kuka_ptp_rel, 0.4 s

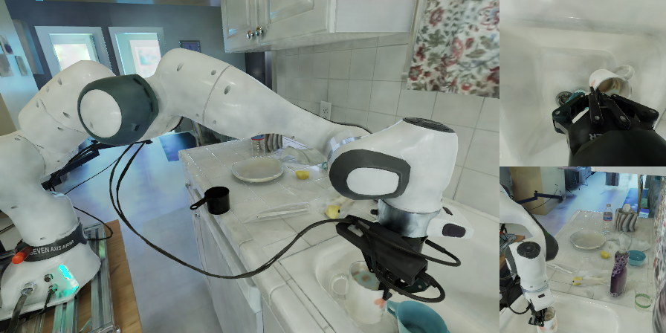R joints -39 58 -7 -59 7 116 -42, 568 -525 190, -1 1 -100, 5 100 1, 7. Camera 165 -692 630, 47 79 -39, 84 -53 -6

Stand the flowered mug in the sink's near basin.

PTP_REL {A1 -0.16, A2 3.85, A3 0.25, A4 1.14, A5 0.20, A6 2.72, A7 -0.02}
GRIP(0.0)
